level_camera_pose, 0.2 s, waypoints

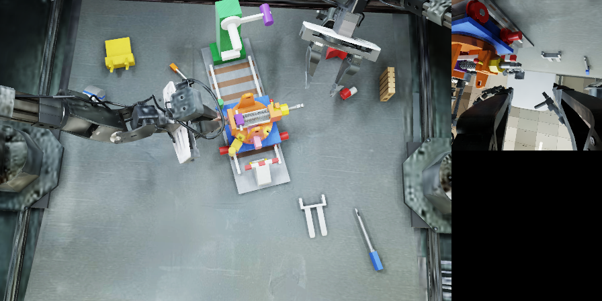R 192 811 334, -29 65 -70, 96 18 -23, 44. L -3 834 271, 86 47 20, -24 2 97, 0. Camera 948, 1 97 25, 100 -1 0
R548703333471565430596518477044 L499708318586547520476502597000

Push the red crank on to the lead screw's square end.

R550705333472569433595531492044
